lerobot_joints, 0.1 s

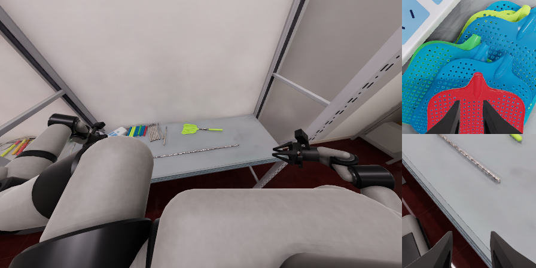R joints 48 45 61 -141 34 23 -78, 360 -272 115, 43 75 -50, 87 -50 -1, 31. L joints -5 68 13 -84 38 67 -38, 444 573 46, 33 -6 -94, 12 -99 10, 19. Torso joints 517. Base. Camera 64 62 540, 70 1 -72, 0 -100 -1
{"right_j1.pos": 48.2, "right_j2.pos": 44.8, "right_j3.pos": 60.7, "right_j4.pos": -140.8, "right_j5.pos": 34.4, "right_j6.pos": 22.9, "right_j7.pos": -77.8, "right_grip.pos": 34, "left_j1.pos": -4.7, "left_j2.pos": 67.7, "left_j3.pos": 13.2, "left_j4.pos": -84.3, "left_j5.pos": 38.0, "left_j6.pos": 67.3, "left_j7.pos": -37.5, "left_grip.pos": 21, "t1.pos": 517.5, "forward.pos": 0.0, "left.pos": 0.0, "turn_left.pos": 0.0}

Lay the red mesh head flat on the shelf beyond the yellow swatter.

{"right_j1.pos": 48.2, "right_j2.pos": 44.8, "right_j3.pos": 60.7, "right_j4.pos": -140.8, "right_j5.pos": 34.4, "right_j6.pos": 22.9, "right_j7.pos": -77.8, "right_grip.pos": 34, "left_j1.pos": -11.3, "left_j2.pos": 65.3, "left_j3.pos": 8.5, "left_j4.pos": -79.9, "left_j5.pos": 34.4, "left_j6.pos": 65.0, "left_j7.pos": -39.6, "left_grip.pos": 18, "t1.pos": 517.5, "forward.pos": 0.0, "left.pos": 0.0, "turn_left.pos": 0.0}
